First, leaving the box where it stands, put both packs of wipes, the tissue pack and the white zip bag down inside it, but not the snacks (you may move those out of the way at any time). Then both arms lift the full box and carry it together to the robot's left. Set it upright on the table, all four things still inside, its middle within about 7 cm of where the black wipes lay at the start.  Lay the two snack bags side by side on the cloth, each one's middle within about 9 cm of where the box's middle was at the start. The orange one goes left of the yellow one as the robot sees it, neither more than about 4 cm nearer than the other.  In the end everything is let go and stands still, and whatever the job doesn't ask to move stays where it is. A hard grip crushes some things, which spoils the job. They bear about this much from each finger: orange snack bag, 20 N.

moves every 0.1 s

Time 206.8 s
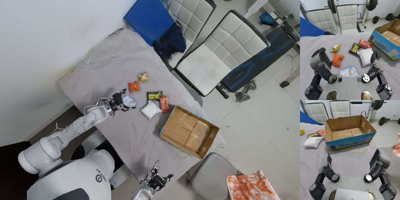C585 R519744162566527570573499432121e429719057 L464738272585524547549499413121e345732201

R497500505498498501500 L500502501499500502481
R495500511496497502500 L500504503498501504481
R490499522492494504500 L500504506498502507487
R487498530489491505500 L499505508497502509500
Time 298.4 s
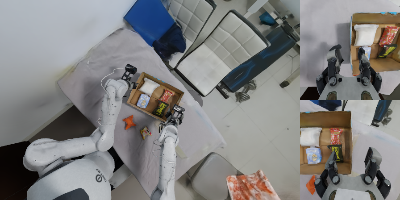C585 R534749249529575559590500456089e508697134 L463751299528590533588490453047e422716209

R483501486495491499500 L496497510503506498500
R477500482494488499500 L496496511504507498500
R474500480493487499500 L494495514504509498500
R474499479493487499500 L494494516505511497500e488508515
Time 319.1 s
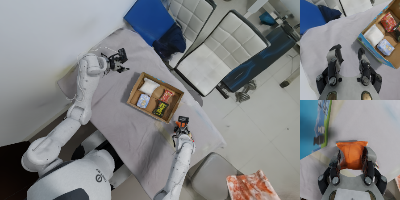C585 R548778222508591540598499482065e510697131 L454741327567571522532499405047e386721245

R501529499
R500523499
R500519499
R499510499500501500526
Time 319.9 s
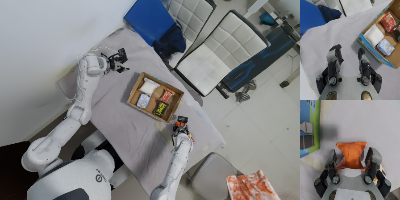C585 R548786222509592539598499480090e507700134 L454741327567571522532499405047e386721245

R499485500
R501469499
R501459498
R498452493503500497500
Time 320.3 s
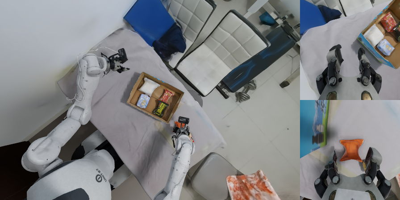C585 R548774221509592539598499480090e511696127 L454741327567571522532499405047e386721245

R494451487505499494500
R491452480506499493500
R490453478506499493500
R490454478506499494500
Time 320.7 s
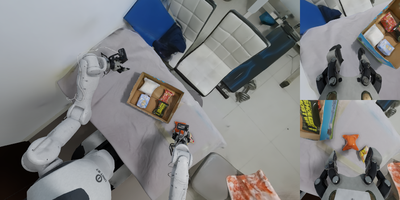C585 R544756213517587546598491480090e517690109 L454741327567571522532499405047e386721245

R490454479506499494500
R493465484504500494500
R495475488503500496500
R497488494
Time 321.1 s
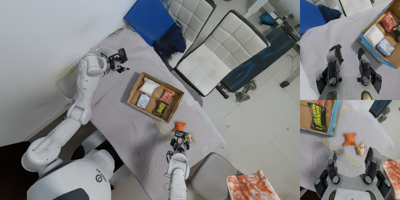C585 R541743207523583550597486479090e517686099 L454741327567571522532499405047e386721245

R501495498
R500500500
hold
hold
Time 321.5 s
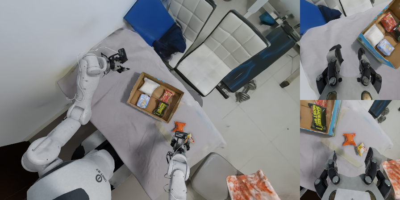C585 R541743207523583551597486479090e517686098 L454741327567571522532499405047e386721245

hold
hold
hold
hold
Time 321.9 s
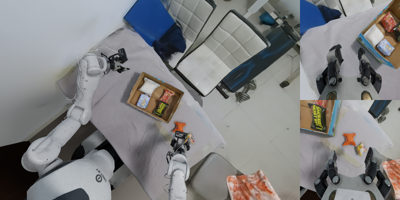C585 R541743207523583551597486479090e517686098 L454741327567571522532499405047e386721245

hold
hold
hold
hold
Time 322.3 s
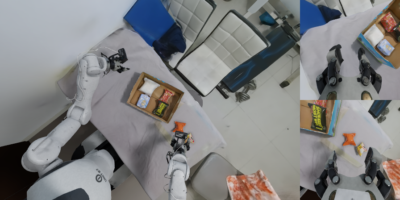C585 R541743207523583551597486479090e517686098 L454741327567571522532499405047e386721245

done
